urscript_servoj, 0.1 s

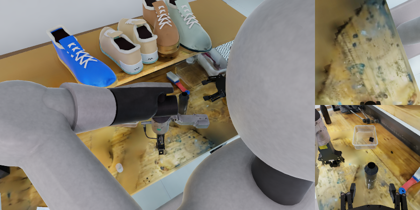R joints -67 74 63 -132 67 25 32, 346 -181 169, 47 73 -49, 84 -54 0, 68. L joints -117 15 127 -112 -62 47 -35, 299 42 18, 0 0 -100, -93 38 0, 25. Camera 15 208 724, 52 -28 -81, -48 -88 0
servoj([-1.1664, 1.2987, 1.0976, -2.2964, 1.1606, 0.4289, 0.5581]) # right
rq_move(5) # right
servoj([-2.0470, 0.2587, 2.2202, -1.9491, -1.0830, 0.8178, -0.6103]) # left
rq_move(164) # left

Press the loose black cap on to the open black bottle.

rq_move(2) # right
rq_move(255) # left
